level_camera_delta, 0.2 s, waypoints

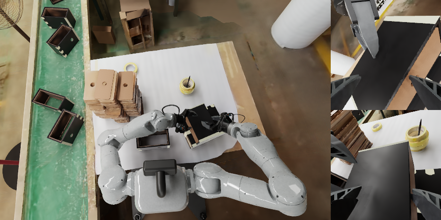R 257 1027 282, -60 65 47, 80 40 45, 79. L 166 1021 277, 79 60 12, -36 62 -70, 78. Camera 1278, 0 95 32, 100 0 0

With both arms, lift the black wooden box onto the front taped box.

R466504483499496502498 L478501492501499498499
